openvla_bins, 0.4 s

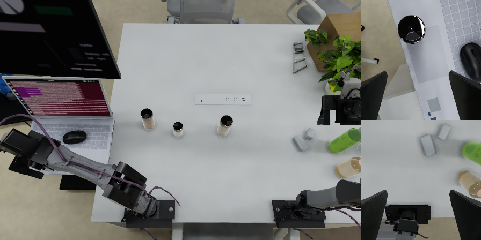R 545 4 849, 1 2 100, 100 0 -1, 87. L -493 142 849, -62 15 77, 27 -88 39, 86. Camera 1064, 1 -46 -89

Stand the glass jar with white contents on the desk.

128 128 128 128 128 128 255 123 130 126 128 129 126 255
